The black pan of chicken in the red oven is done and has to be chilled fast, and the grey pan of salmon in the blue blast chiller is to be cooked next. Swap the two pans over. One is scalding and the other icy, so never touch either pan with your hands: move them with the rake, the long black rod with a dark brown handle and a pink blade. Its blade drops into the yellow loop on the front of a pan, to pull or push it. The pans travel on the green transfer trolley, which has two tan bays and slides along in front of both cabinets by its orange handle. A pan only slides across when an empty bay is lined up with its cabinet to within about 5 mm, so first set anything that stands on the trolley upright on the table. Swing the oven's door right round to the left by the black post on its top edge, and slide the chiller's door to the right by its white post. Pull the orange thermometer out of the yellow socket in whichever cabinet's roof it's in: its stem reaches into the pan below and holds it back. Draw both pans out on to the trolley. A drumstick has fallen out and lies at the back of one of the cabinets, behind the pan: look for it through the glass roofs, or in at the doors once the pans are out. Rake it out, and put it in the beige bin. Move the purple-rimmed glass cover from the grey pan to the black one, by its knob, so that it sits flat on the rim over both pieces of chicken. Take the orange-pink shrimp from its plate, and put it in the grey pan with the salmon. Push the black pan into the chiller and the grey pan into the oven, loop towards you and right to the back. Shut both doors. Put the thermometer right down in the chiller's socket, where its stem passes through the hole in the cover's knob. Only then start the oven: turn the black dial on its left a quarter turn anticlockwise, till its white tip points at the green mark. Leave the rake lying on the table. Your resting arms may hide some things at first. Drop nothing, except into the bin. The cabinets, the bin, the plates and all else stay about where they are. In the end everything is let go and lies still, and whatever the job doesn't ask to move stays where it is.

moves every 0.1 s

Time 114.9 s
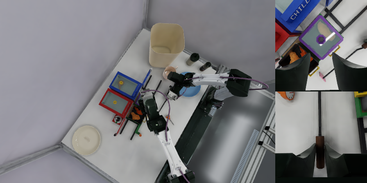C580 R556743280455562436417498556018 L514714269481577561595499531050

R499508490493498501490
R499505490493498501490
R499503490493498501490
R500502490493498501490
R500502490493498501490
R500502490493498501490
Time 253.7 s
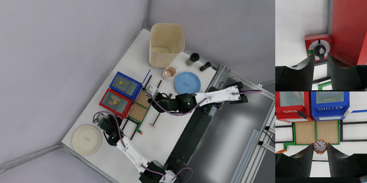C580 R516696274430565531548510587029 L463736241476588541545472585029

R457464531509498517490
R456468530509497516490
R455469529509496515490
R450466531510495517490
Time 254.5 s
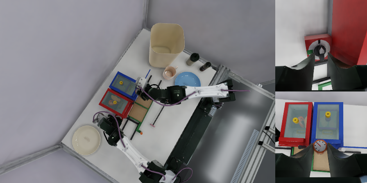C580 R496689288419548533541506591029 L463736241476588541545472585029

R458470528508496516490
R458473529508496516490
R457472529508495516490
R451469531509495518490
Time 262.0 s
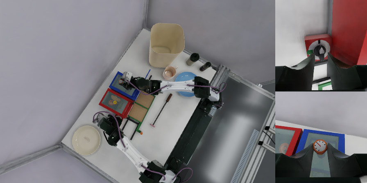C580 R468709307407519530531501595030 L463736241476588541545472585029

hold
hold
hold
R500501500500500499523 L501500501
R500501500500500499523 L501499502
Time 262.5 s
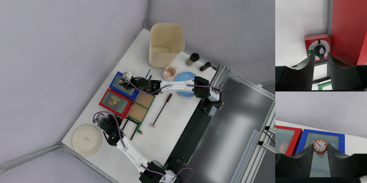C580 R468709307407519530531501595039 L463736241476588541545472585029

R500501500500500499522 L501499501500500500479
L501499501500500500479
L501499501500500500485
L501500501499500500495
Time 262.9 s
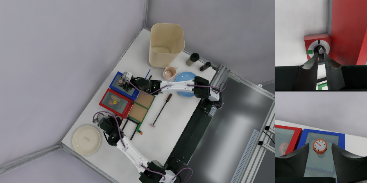C580 R469709307407520530531501595051 L463736242476588541545472585013

L501500501499500500495
L501500501499500500495
R511490496
R523482492
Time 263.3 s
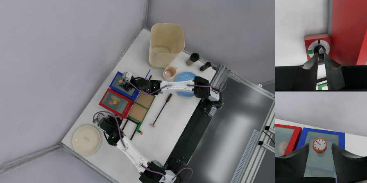C580 R470712307407522530531501595051 L463736242476588541545473585013

R524481492
R529460492501500504500
R528446491501500507500
R531449490501500506500
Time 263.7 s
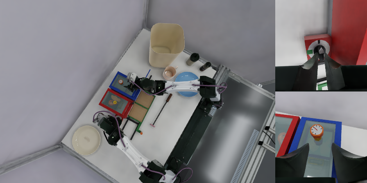C580 R477711306408526530531500595051 L463736242476588540545473585013

R526451490501500507500
R522457491501500506500 L500499500501497498490
R519466493501501505500 L500499500502495497490
R517471495501501504500 L500500499503493496490
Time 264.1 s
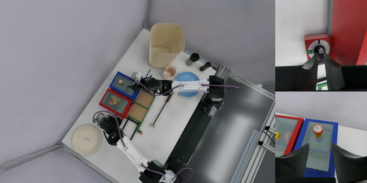C580 R484703304407523529530501595051 L463736242476588540544473586013

R516473495501501504500 L500500500503492496490
R514474496501501504500 L500500500503492496490
R511475496501501504500 L500500499505487493490
R508476497501501504500 L500500499507482490490
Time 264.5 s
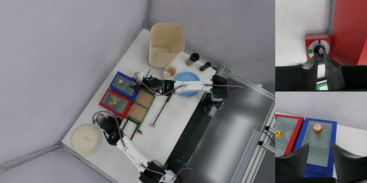C580 R486701303407523529530501595051 L463736242476589539540473587013

R506479497501501504500 L500500498509477488490
R506480497501501503500 L500500498511474486490
R506480497501501504500 L500500498512472485490
R506480497501501504500 L501500498512472485490
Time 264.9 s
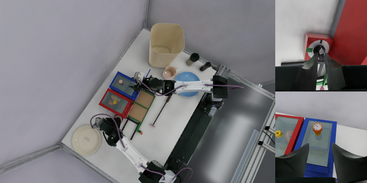C580 R487700303407523530531501595051 L462736241475589537517466592014

R505481497501501504500 L501500498512472485490
R503484499500501503500 L501500498512472486490
R501492500 L501500498513472486490
L501500498513472486490
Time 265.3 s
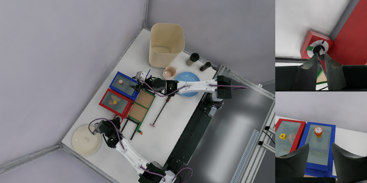C580 R488695303407520531531501595051 L462736241475589537490459591015

R499504501 L501500498513473486490
R499504501 L502500498512473486490
R499504500 L502500498512473486490
R499504500 L502500498512473486490
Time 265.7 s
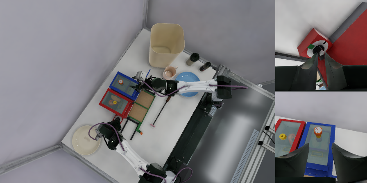C580 R488695303407520531532501595051 L462736241475589537468456584015

R499504500 L502500498512473486490
R499503500 L502500498512473487490
R499503500 L503500498511473487490
R499503500 L503500498511473487490
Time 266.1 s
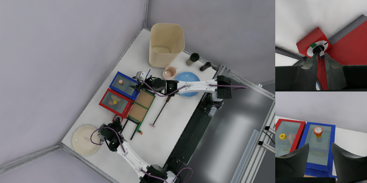C580 R488695303407520531532501595051 L463736240475589538442455568015

R499503500 L503500498511474487490
R499503500 L503500498511475487490
R499503500 L503500499510478489490
R499503500 L503500499509482491490
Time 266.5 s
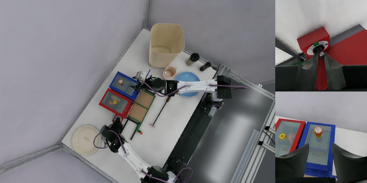C580 R488695303407520531532501595051 L463736240476589537424458550014

R499503500 L502500499507488494490
R499502500 L502500499506492496490
R499502500 L502500499505495497490
R499502500 L502500499504497498490
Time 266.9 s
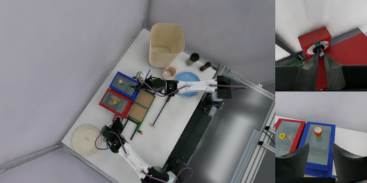C580 R488695303407520531532501595051 L463736240476590538420460544014

R499502500 L501500499504498499490
L502500499504498499490
L501500499503499500490
hold
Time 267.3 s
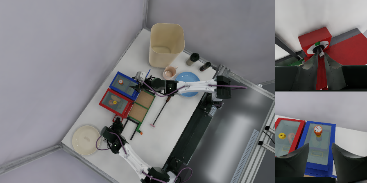C580 R488696303407521531532501595051 L463736240476589540418459541014

R499498500
R499498500
R499498500
hold
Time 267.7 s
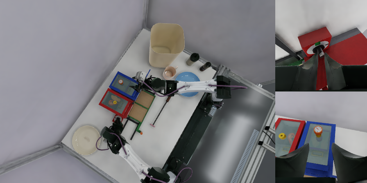C580 R488696303407520531532501595051 L463736240476588540418459540014

hold
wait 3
L501500500499500500516
L501500500499500500516
L501500499499500500514
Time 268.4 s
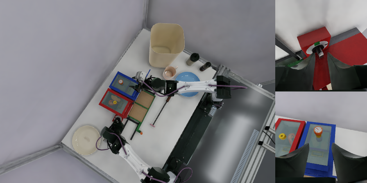C580 R488696303407520531532501595051 L463736240475588541418459540028

L502501499
L502501499
L502501499
L502501498
L504485493
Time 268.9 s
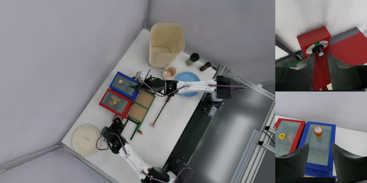C580 R488696303407520531531501595051 L463736240476588541419459541029

L507469488
L515452479
L519439473
L521448470
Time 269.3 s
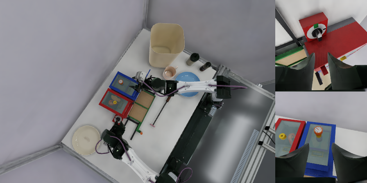C580 R488696303407520531531501595051 L467721237474587542420456541029

L522466469
L518493476497499495500
L511509484496500494500
L505513491497500495500
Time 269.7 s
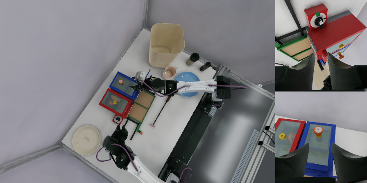C580 R488696303407520531531501595051 L472713232473587542420456541029

L501511493498499496500
L500510494499499496500
L499509495499499497500
L499508495499499497500
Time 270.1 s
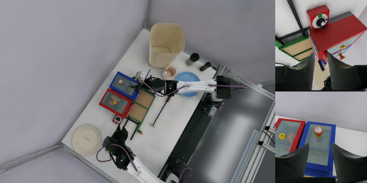C580 R488696303407520531531501595051 L472714231474587541420457541029

L500508497
L501507499
L500506500
L500506500
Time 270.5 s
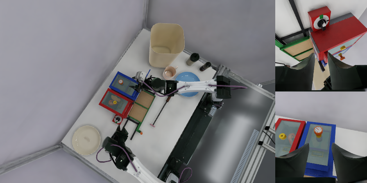C580 R488696303407520531531501595051 L472714230475588541419458541029

L500505500
L500502500
hold
hold
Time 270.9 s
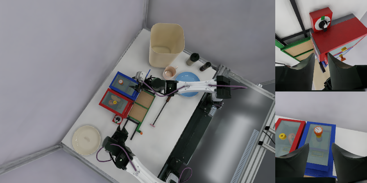C580 R488696303407520531531501595051 L472716230476588540418459541029

hold
hold
hold
hold
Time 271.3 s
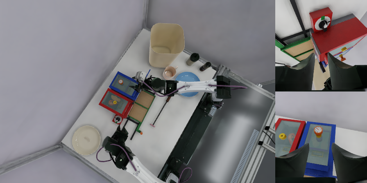C580 R488696303407520531531501595051 L472716230476588540418459541029

hold
hold
hold
hold
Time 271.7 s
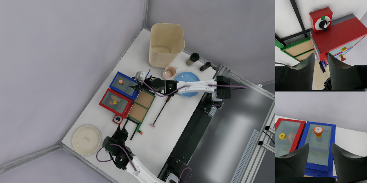C580 R488696303407520531531501595051 L472716230476588540418459541029

hold
hold
hold
hold
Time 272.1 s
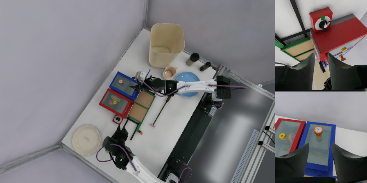C580 R488696303407520531531501595051 L472716230476588540418459541029

done
